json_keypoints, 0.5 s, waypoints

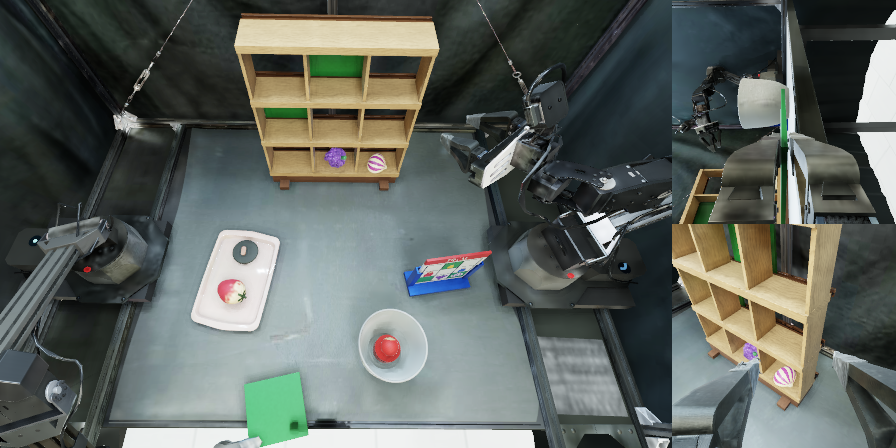R 142 -222 302, 75 62 -25, 64 -77 2, 55. L -343 124 15, 36 -93 -1, 1 1 -100, 5. Camera -259 -7 723, 46 -1 -89, 1 -100 2
{"right": {"points": [52.1, -296.2, 332.3, 117.5, -193.4, 301.1, 165.7, -251.1, 302.5]}, "left": {"points": [-386.1, 236.5, 15.3, -343.2, 124.5, 2.2, -343.4, 124.3, 26.9]}}

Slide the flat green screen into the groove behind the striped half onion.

{"right": {"points": [65.9, -283.0, 329.8, 105.6, -171.1, 292.4, 159.5, -210.3, 291.5]}, "left": {"points": [-369.7, 234.5, 92.4, -327.5, 122.8, 76.8, -325.6, 122.6, 96.7]}}
